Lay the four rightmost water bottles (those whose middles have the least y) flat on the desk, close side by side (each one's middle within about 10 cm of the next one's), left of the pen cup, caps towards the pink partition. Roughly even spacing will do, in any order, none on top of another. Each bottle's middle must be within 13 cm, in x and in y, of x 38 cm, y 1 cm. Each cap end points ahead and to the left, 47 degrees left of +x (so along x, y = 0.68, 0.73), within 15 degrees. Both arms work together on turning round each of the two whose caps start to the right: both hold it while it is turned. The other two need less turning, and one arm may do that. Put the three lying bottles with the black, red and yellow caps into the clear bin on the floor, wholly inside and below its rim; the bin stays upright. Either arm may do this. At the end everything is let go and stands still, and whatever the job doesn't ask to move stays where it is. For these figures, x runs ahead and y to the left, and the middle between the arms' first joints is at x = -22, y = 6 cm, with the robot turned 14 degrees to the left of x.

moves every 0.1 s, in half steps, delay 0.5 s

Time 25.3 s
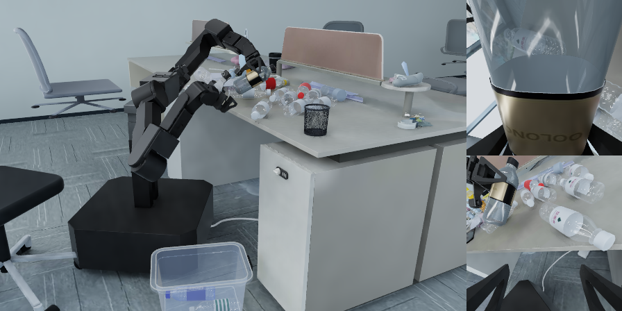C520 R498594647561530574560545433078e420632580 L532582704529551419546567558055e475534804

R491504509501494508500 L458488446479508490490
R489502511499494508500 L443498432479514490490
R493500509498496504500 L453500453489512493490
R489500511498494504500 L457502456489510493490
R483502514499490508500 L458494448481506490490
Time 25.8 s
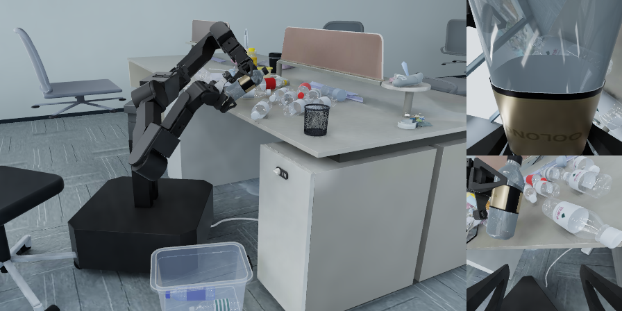C520 R497595648557532576560547436078e420631580 L524583691528535411552572545055e482536798

R482500516497490510500 L445508433479510492490
R489498511499494506500 L449510453489512495490
R492502517499494506500e518500502 L460510460489508495490
R491506525499490510500e526502503 L471506455483502490490
R489502533501488508500 L460526444485506493490e545544445
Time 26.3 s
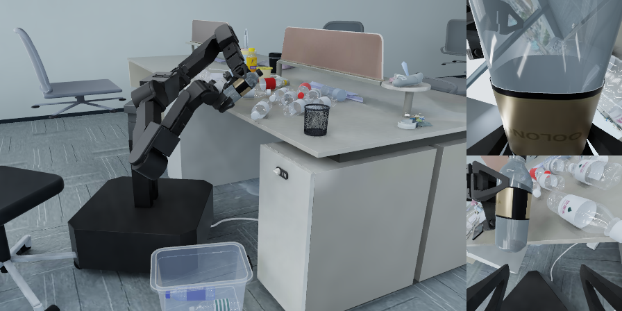C520 R494595650550535579560551439078e421630579 L517584678527519406559574532055e489540791

R495504527502490504500 L463520458492508497490e532538462
R503512532502492502500 L482490480492504499490
R510518539502494502500 L493470491493500495490
R510518541 L493466491493500495490
R509516533500496500500 L493470491495500494490
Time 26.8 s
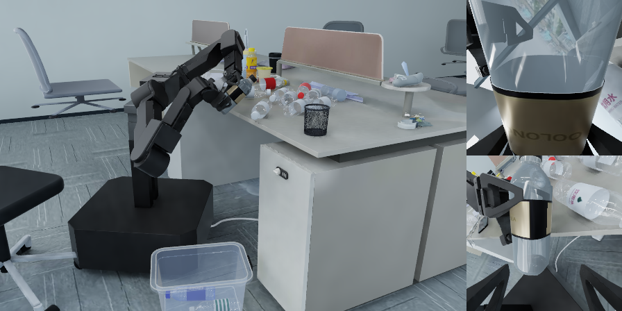C520 R492595653544540580559554440078e424627579 L509592666523508403564574521055e497546781

R507512527 L493470491497500494490
R507510525 L493470493497500494490e499500506
R506510521e529516511 L493470493495500494490e501504508
R506508521500496500500 L493468493492502497490
R504508524 L498480496
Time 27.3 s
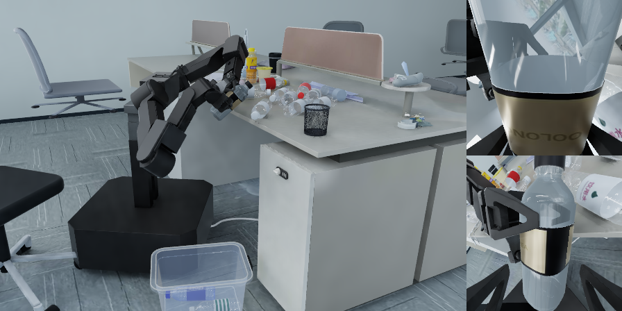C520 R493598660541541582560556442078e429628580 L506594663522506403563575519055e501551776

R506506521 L498478496
R504506516 L498478496
R501502512 L498478496
R501500510 L498478496
R503500508 L498478496
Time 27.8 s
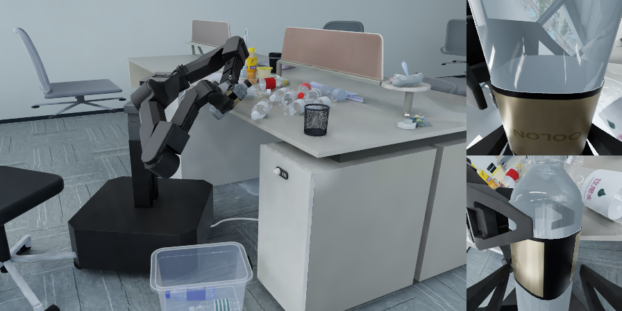C520 R495600663540541582560556443078e432630581 L506592662522506403564574519055e502551776

R503500508 L500482498
R503500508 L500486500
R501500506 L502490500
L502492500
L502494500
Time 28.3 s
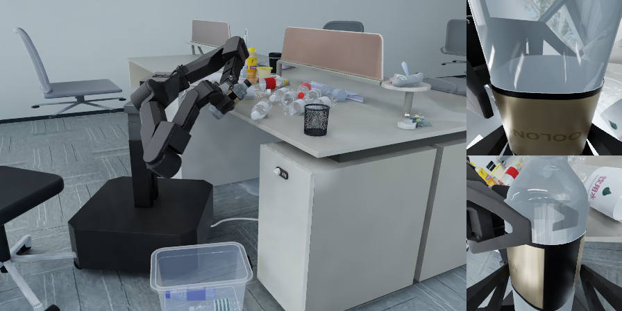C520 R495601664539542582560556443078e434630582 L505591661522505403564575518055e502552776

L502494500
L500494500
L500496500
hold
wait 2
R500500500500500500469
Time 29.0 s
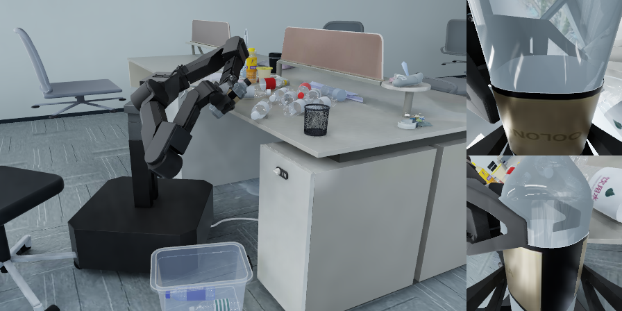C520 R495601665539541582560556443078e434630582 L505590661522504402565574518055e502551776

R502500500500500500469
R500500500500500500482
R502502500500500502493
R502502500500500502493
R502502500500500502493
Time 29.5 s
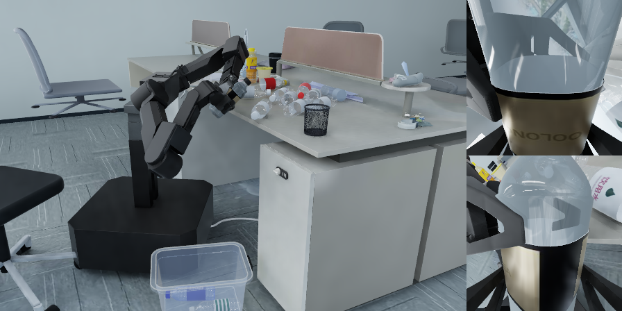C520 R495601665539541582560556443066e434630582 L505590661522504402565574518055e501551776

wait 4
L500500500500500500529
L500500500500500500529
L500500500500500500521
R500496498 L500502502
R501498486498502498490 L495500531504500500500
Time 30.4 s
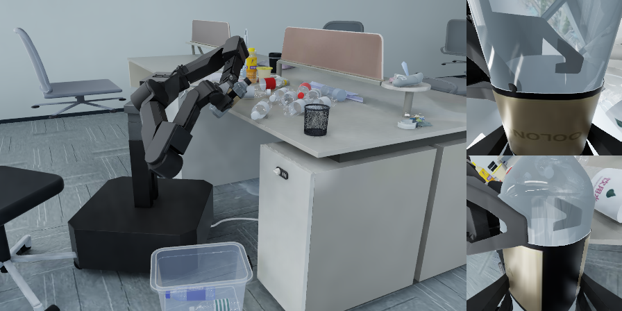C520 R495601665539541582561556443055e435630582 L505590661522504403565574518055e501551776

R504498476 L490498559504502502500
R508500465496504500490 L488492584504502502500e480502595
R512500465498508502490 L494500563e485508572
R515502446488516503490 L504496556509496505500
R513506430476522504490 L510488555517496508500
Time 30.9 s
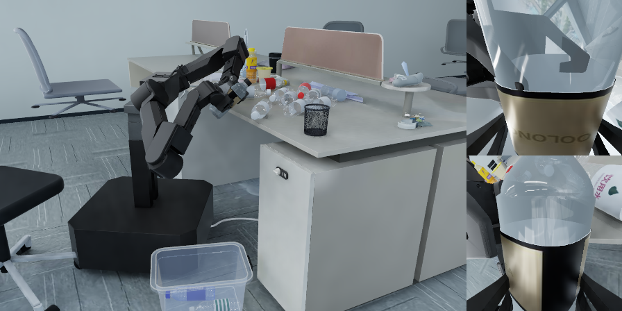C520 R494601666538542583561556444055e434630582 L505590661521504402565574517082e501551779

R511504434478522502490e445434470 L518478558513492505500
R505502433476522502490e437424470 L534480561512488503500
R498508424471524507490 L534500561519490510500
R500504442479520506490 L529498543511490507500
R496502442481520506490 L541494548511486507500
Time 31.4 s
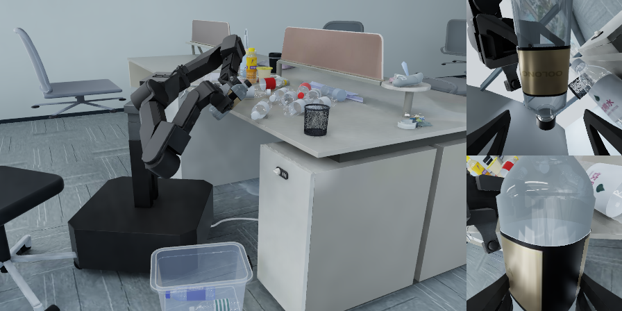C520 R496603658541549577558552437055e430627580 L504588676520513403563574523082e496549792

R491508433475522509490e434418489 L546508556519486510500
R494504440479518506490e436416488 L545494548511486505500
R490514439479518512490 L554488553509484505500
R490522439479520514490 L552504557517484510500
R490516443481518512490 L547496549511484507500
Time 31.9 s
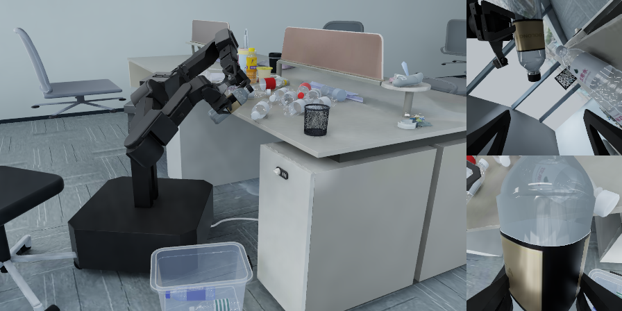C520 R495604646549562561546541421055e417612575 L509586687524526407559573536082e486544803

R490526443479518512490 L550488555509482505500
R490538439478518516490e457426508 L549500563515484511500
R486538441478518516490 L548496559511484509500
R488530445481516510490 L550488559509480509500
R485550447482514516490 L545498562513482513500
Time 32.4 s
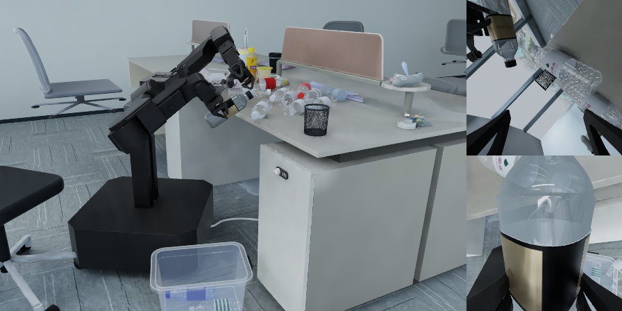C520 R493607632552575540531527409055e407598574 L518585698532539414552569550082e479540808

R478568444480514522490e476424517 L549492569515482509500
R479566452484510518490e480420518 L551490569513480509500
R475564452482510518490 L545492566511480509500
R481556456483508514490 L541492564511482509500
R481550470489506513490 L531494549507486505500
